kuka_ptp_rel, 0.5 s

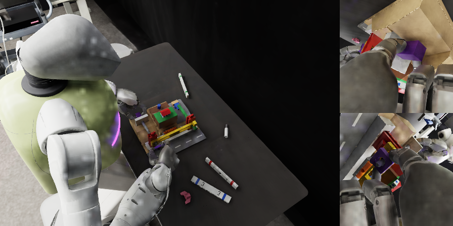R joints -20 -51 72 118 -110 0 5, 288 -116 75, 3 76 -65, -100 4 0, 26, tips -41 -76 199, -38 -108 198, -20 -74 103, 1 -77 96, 20 -84 87. L joints -14 -47 61 127 -133 8 -23, 292 81 70, 16 -48 -86, 99 10 12, 20, tips -43 78 197, -42 107 198, -20 74 102, 0 76 96, 18 82 86. Camera 68 -598 1023, 30 52 -80, 86 -50 0

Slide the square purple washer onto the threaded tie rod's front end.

R: PTP_REL {A1 0.70, A2 0.69, A3 -0.85, A4 0.26, A5 -0.59, A6 0.25, A7 -0.85}
R: GRIP(0.0)
L: GRIP(0.0)
